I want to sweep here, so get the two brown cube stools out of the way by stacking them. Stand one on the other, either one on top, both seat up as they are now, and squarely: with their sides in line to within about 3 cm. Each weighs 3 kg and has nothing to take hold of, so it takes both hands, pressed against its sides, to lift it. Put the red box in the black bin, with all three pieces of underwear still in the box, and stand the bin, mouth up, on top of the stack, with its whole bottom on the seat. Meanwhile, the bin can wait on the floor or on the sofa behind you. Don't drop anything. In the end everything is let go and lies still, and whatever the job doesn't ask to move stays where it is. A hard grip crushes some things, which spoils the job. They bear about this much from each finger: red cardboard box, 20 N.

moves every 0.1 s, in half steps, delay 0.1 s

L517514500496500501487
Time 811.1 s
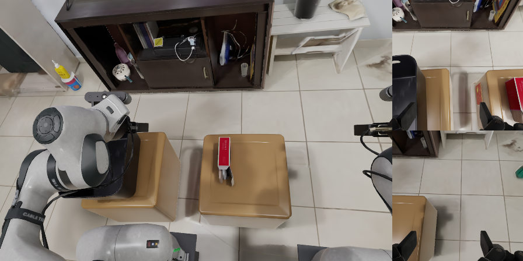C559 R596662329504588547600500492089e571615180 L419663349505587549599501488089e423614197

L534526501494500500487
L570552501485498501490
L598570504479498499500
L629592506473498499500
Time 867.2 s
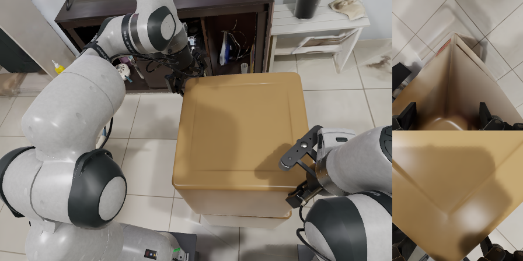C559 R542668294487598516577500564089e579629171 L471666382515598485576499564089e428588278

R428416568535498523490 L586480409483506488490
R425416571535498523490 L584480410483506488490
R424416573535498523490 L583480412483506488490
R424416573536498523490 L584478415483506488490
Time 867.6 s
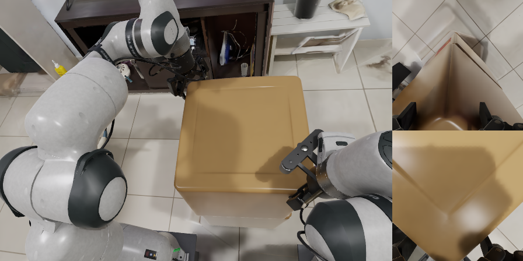C559 R542670294487598515577500564089e579631170 L471669381514598484576499565089e428588278

R424418573535498523490 L585476413483506488490
R426420572535498523490 L585476413483506488490
R426420572533498522490 L586474411481506487490
R434434564528498518490e479486505 L579482419482506490490
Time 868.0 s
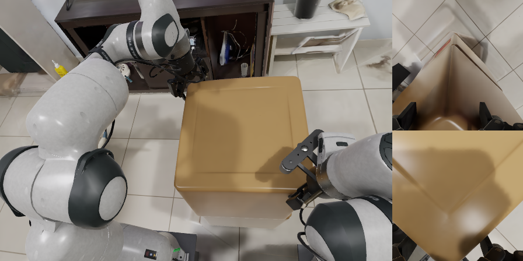C559 R542670294486598516577500564088e579632170 L471671382514598485576499565089e428588278

R440448558524498517490e477486507 L570490427482504492490
R447462549519498513490 L563500435484504492490
R453476543515498512490 L554508442483504494490
R453476543515498512490 L554508441483504494490
R453476543515498512490 L554508441483504494490
R453476543515498512490 L554508441483504494490
R453476543515498512490 L554508441483504494490
R453476543515498512490 L554508441483504494490
R453476543515498512490 L554508441483504494490
R453476543515498512490 L554508441483504494490
R453476543515498512490 L554508441483504494490
R460480535512498508490 L544508452487504495490
R469484527510498508490 L534506463489502496490
R478488520507498505490 L526506475492502497490
R485492512505498504490 L515506486494500498490
R494496506502500501514 L508504496498500499514
R500500500500500500500 L501504504
R511498487 L487506519497500501505
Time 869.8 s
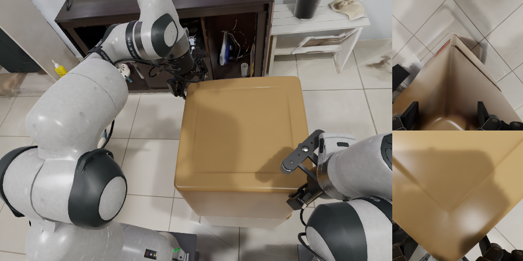C559 R543670294486598517577500564090e579633169 L470670383515598486576498565090e428588278

R522496472 L472508537
R530464468 L438510570
R532432469 L408512600
R529400478 L367532585499492502500
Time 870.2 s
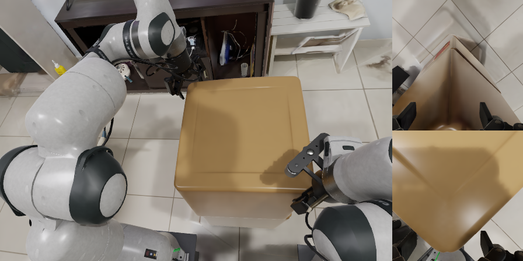C559 R545670291486598515578502563089e580635168 L467670386515598487576497565089e428588279

R525378483 L338552558499486504500
R544380494 L326572508500480506495
R563392503 L324582471504476508495
R587422513497496497500 L328588441504474508494
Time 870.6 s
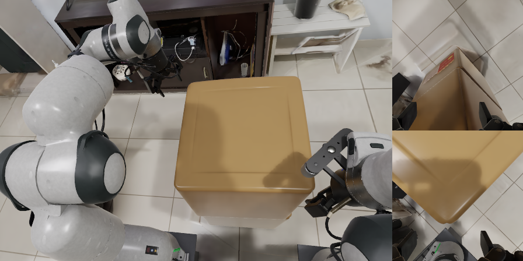C559 R551657288485597519578500562089e580636168 L444677394516598488571497570086e425589283

R599446519495494496500 L331586418506474508500
R607462522494492498500 L333582408508474507495
R609468523494492498500 L333580406508474507500
R595470518494492498500 L333580406508474507495
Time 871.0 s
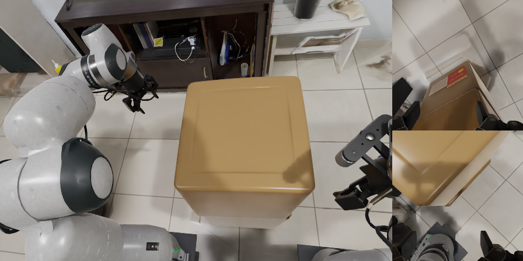C559 R565651290485597519579500561089e580632169 L419690385516599493560496580080e421588277

R580470515497492497500 L335582409508474507500
R549472511497494497500 L336582412508476507495
R528474505497494497500 L337584414506476506500
R514474503498494495500 L337582414506476506500
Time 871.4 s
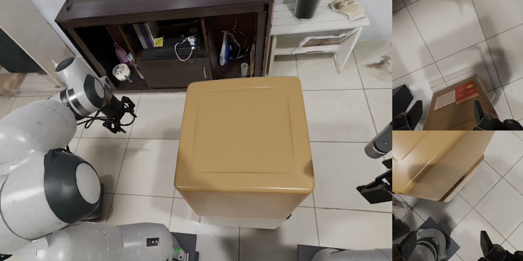C559 R576650293485597517579501562089e580629171 L390704372514599500547493588073e417587269

R510476501499492496500 L338582419506474506500
R508476501499492496500e486480510 L335582420506474508495
R506478500499494497500 L334586424504474508495
R506480500499494497500 L333590425504474506494
